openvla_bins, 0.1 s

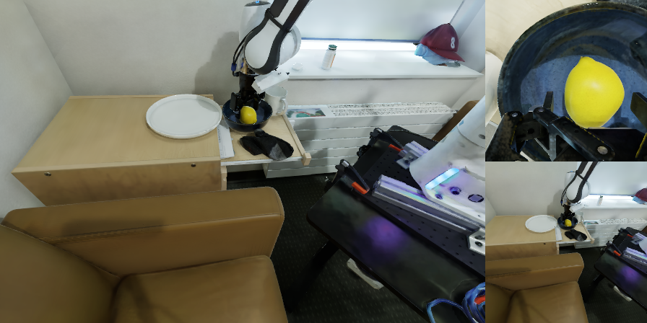R 16 -180 813, -6 68 73, -75 45 -49, 84. Camera 509, 6 -68 -73

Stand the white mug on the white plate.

129 119 120 128 128 128 255
